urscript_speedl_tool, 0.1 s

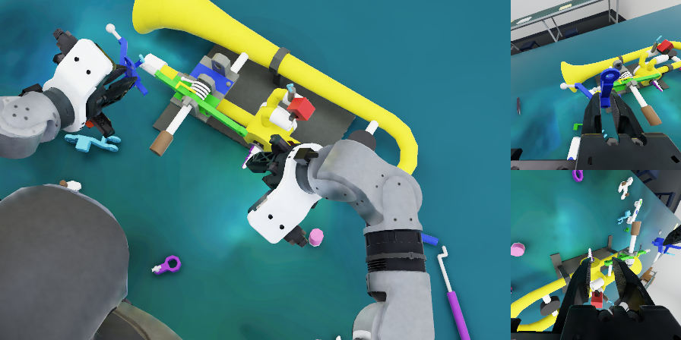R 7 788 300, -55 77 31, -65 -63 41, 28. L -164 749 419, 58 49 65, 68 15 -72, 12. Camera 949, 0 93 36, 100 0 0

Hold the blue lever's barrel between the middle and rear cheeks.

speedl(in_tool([0.001, -0.004, 0.005, 0.00, 0.00, 0.00]), a=5) # right
rq_move(166) # right
speedl(in_tool([0.057, 0.040, 0.068, 0.06, -0.08, -0.33]), a=5) # left
rq_move(255) # left
